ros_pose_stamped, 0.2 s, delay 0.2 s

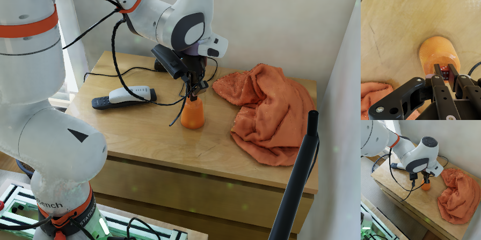R 464 -150 113, -2 0 -100, 71 71 -1, 15. Camera -369 -380 876, 67 22 -71, 30 -95 0
pose: {position: {x: 0.4641, y: -0.1504, z: 0.1132}, orientation: {x: -0.383, y: -0.924, z: 0.002, w: 0.008}}
gripper: {position: 0.0149}

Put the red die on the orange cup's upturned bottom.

pose: {position: {x: 0.4685, y: -0.1512, z: 0.1016}, orientation: {x: -0.384, y: -0.923, z: 0.000, w: 0.000}}
gripper: {position: 0.0004}
